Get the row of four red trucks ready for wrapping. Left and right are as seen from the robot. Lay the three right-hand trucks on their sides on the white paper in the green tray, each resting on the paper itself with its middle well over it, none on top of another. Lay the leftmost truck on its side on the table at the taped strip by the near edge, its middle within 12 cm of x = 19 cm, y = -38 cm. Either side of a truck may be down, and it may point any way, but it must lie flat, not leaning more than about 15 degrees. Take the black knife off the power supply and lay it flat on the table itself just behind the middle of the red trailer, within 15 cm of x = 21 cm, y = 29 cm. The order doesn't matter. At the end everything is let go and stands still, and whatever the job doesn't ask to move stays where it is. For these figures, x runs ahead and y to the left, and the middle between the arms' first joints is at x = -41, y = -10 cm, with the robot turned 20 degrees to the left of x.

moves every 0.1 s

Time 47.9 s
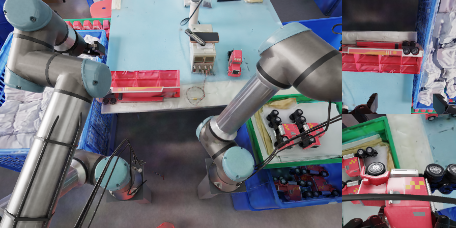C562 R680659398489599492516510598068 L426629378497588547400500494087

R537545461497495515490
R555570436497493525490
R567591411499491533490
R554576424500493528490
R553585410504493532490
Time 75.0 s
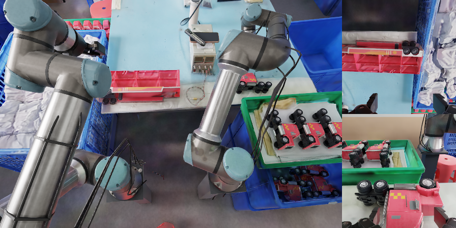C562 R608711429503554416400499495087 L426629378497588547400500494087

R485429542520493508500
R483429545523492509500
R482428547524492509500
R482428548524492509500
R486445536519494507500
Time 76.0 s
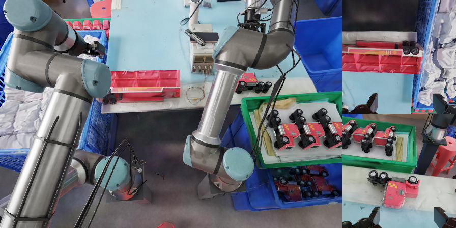C562 R602683446503577437402491483087 L426629378497588547400500494087

R499497501
R499497501
R500498500
R500498500
R500498500
R499498500
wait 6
R499500501501500501500
R495502504503500502500
R489504507507500503500
R481506512511500505500
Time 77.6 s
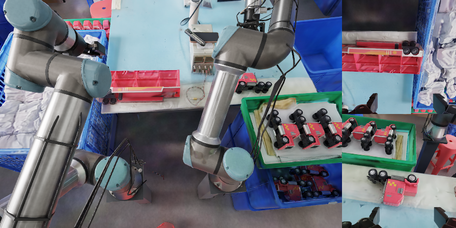C562 R600683447503579439402490482087 L426629378497588547400500494087

R473507517516499507500
R465508521521499509500
R457507525525497510500
R450506527529496512500
R444503528532494513500
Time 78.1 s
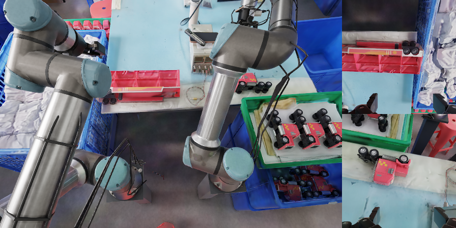C562 R590685454497591458403486478087 L426629378497588547400500494087

R439499528535492514500
R435495526537490514500
R432490522538488514500
R430485517539487513500
R430481512539486513500
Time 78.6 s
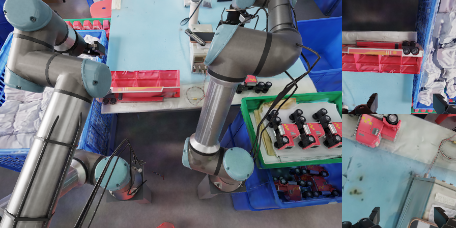C562 R571683462486599494408485463087 L426629378497588547400500494087

R431477506538485512500
R433475500536484510500
R437474494533485509500
R443475490530486507500
R451477488526487506500
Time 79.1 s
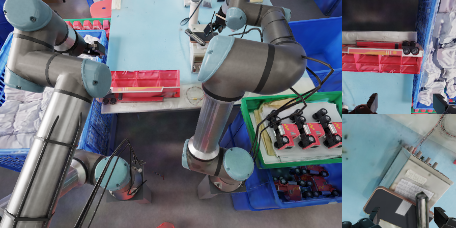C562 R551676462475593527417493445087 L426629378497588547400500494087

R460481488521489505500
R471486490515492503500
R482491493509495502500
R490495496505497501500
R495498498503498501500
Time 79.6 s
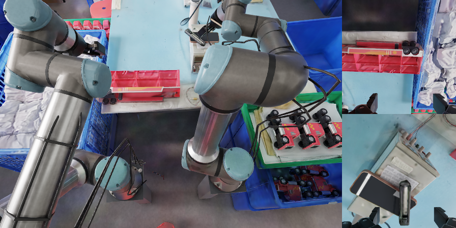C562 R543672460469587539422500438087 L426629378497588547400500494087

R498499499
hold
hold
hold
hold
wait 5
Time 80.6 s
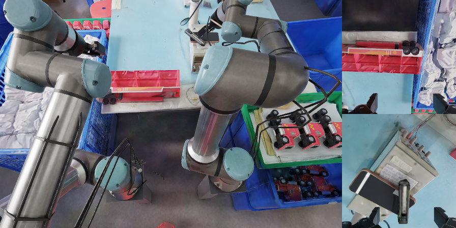C562 R542672459469586539422500437087 L426629378497588547400500494087

R499505502499500500472
R498508503499501500472
R497512504499501500472
R497513505
R496514505500500500484
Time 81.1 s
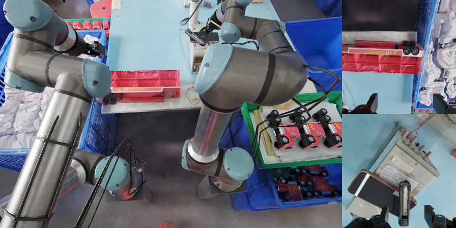C562 R542674460469587539422500438060 L426629378497588547400500494087

R496516505
R496516505
R497516505
R497513504
R497512503
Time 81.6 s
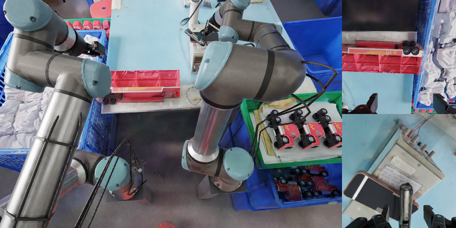C562 R541678462469587539422500438059 L426629378497588547400500494087

R497512503
R497511503
R497511502
R497511502
R497510502
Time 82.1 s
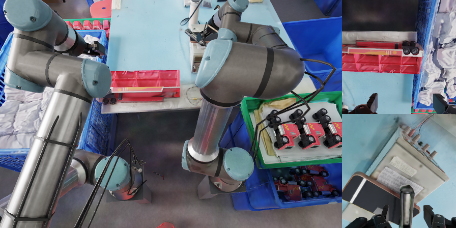C562 R541681463469587539422500438059 L426629378497588547400500494087

R497509502
R497508502
R498507502
R498507501
R498506501
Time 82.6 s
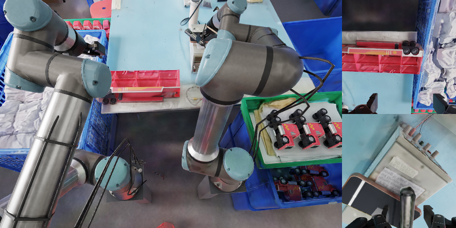C562 R540684464469587539422500438059 L426629378497588547400500494087

R498506501
R498505501
R498505501
R498505501
R498505501
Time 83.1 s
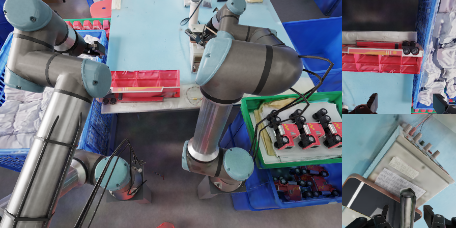C562 R540685464469587539422500438059 L426629378497588547400500494087

R498505501
R498505501
R498504500
R498504500
R498504500
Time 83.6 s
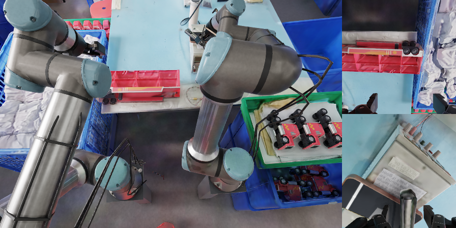C562 R540686464469587539422500438059 L426629378497588547400500494087

R499504500
R499503500
R499502500
hold
hold
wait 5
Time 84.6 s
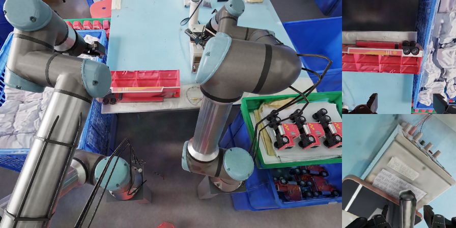C562 R539687464469587539422500438059 L426629378497588547400500494087

R500500500500501500460
R500500500500501500460
R500500500500501500460
hold
R500500500500500500460
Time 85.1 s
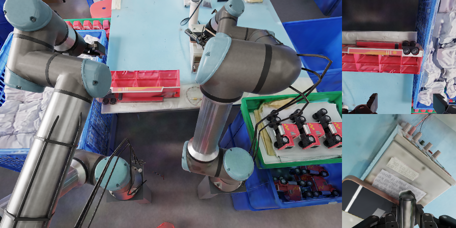C562 R539687464469587539421500438030 L426629378497588547400500494087

R501499500500500500466
R500499500500500500472
R500499500500500500473
R500499500500500500473
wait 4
R496484493500497500490
R492468485500495500490
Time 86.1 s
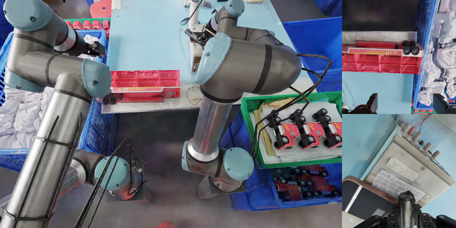C562 R539686464469587539422499438027 L426629378497588547400500494087

R484456472501491500490
R477450460501487500490
R473448452501485500490
R469449446500483500490
R468449443500482500490
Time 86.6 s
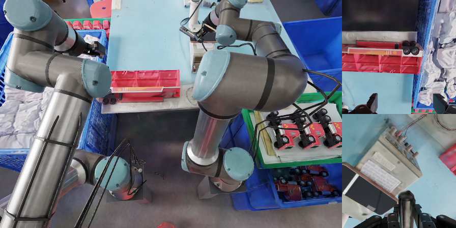C562 R533673454465587536429500430027 L426629378497588547400500494087

R467449441500482500490
R467449440500482500490
R467449440500482500490
R475461454500486500490
R482473469500491500490
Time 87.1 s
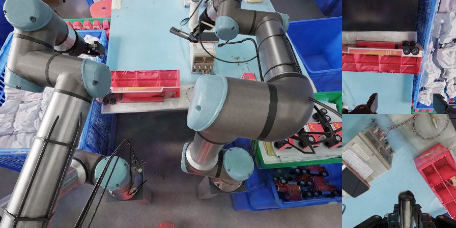C562 R523658436459587528444500417027 L426629378497588547400500494087

R490484483500495500490
R495492492
R497496497
R499498499
hold
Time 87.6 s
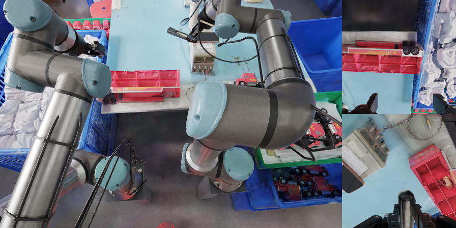C562 R521655433458587526447500415027 L426629378497588547400500494087

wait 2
R496503505
R487514517
R472531534500499500490
R452554552
R430577566500498499490
R439567554
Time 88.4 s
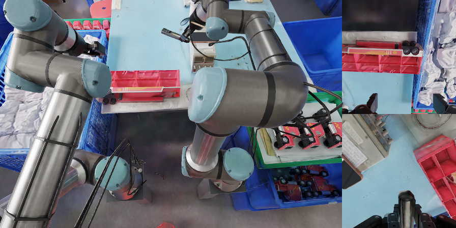C562 R511665444458587526448500415027 L426629378497588547400500494087

R422584556
R406600552500498500490
R422584539
R408599534
R431575522
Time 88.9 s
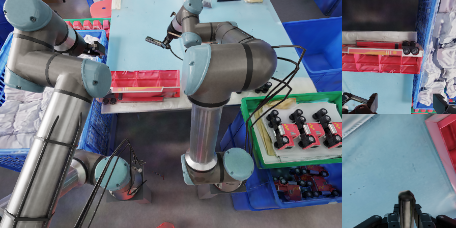C562 R490688458458587525449500414027 L426629378497588547400500494087

R420587516
R416593509500499500490
R432575505
R435573500
R450558498
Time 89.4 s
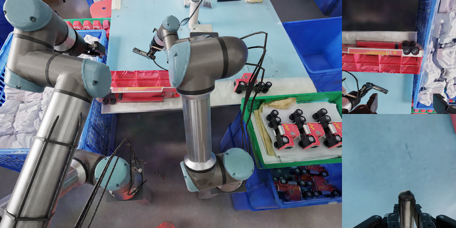C562 R466714462457587525450500413027 L426629378497588547400500494087

R465541498
R478527498
R488515499
R494508499
R497505500
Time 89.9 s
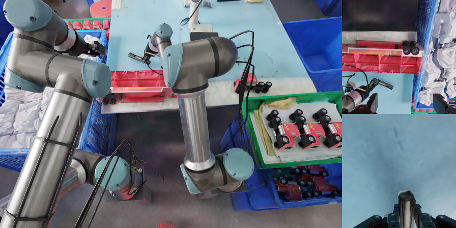C562 R459722462457587525450500413027 L426629378497588547400500494087

R499503500
R499503500
R500502500
R500502500
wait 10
R500502500
R500504500
R500506500
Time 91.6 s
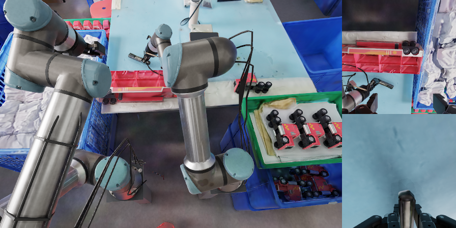C562 R459723462457587525450500413027 L426629378497588547400500494087

R500507500
R500507500
R500507499
R500507499
R500506499
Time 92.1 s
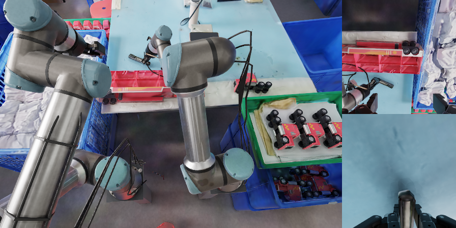C562 R458725462457587525450500413027 L426629378497588547400500494087

R500506499
R500506500
R500505500
R500505500
R500505500
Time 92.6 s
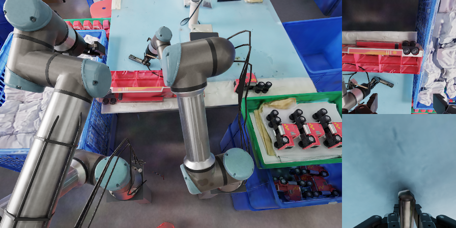C562 R458727462457587525450500413027 L426629378497588547400500494087

R500505500
R500505499
R500505499
R501505499
R501504499
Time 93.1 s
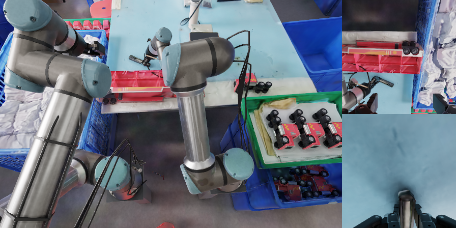C562 R458728462457587525450500413027 L426629378497588547400500494087

R501504499
R501503499
R501503499
R501503499
R501503499
R501503499
R501503499
R501503499
R501503499500500500540
R501502499500500500540
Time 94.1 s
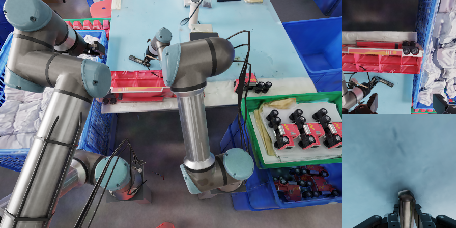C562 R458728462457587525450500413027 L426629378497588547400500494087

R501502499500500500540
R501502499500500500540
R501483499500500500540
R501465500500500500540
R501447500500500500526
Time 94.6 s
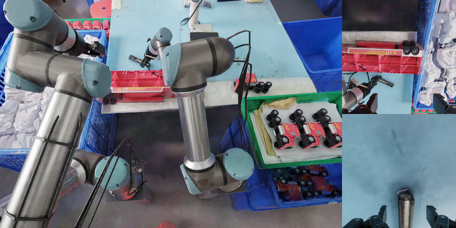C562 R458726461457587525450500413069 L426629378497588547400500494087

R500433500500500501520
R500426501500500501516
R500423500500500501505
R501440500
R501458500
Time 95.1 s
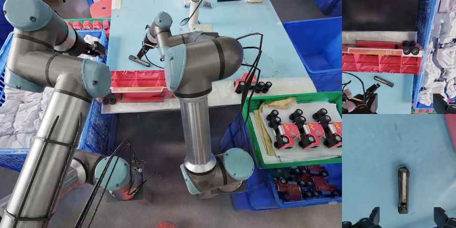C562 R458706461457587525450500413087 L426629378497588547400500494087

R501475500
R501486500
R501492501
R501495501
R501498501
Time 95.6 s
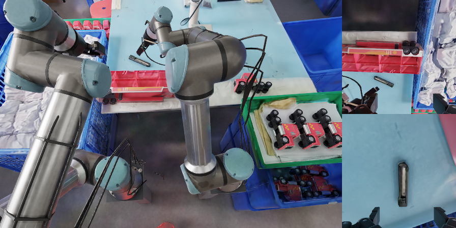C562 R458701461456587525450500413087 L426629378497588547400500494087

hold
hold
hold
hold
hold
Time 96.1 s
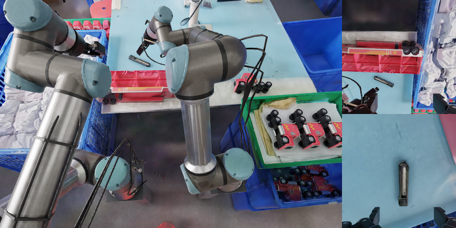C562 R459701462456586525450500413087 L426629378497588547400500494087

hold
R500502499
R500502499
R500502499
hold
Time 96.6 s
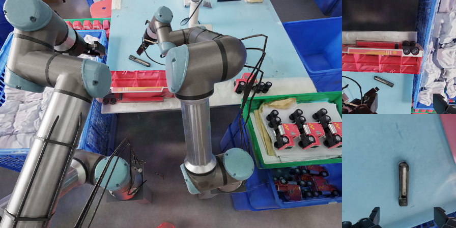C562 R459701462456586525450500413087 L426629378497588547400500494087

hold
hold
hold
hold
hold
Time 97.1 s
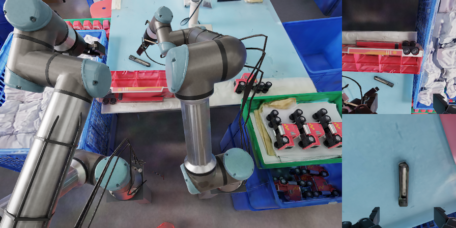C562 R459701462456586525450500413087 L426629378497588547400500494087

done
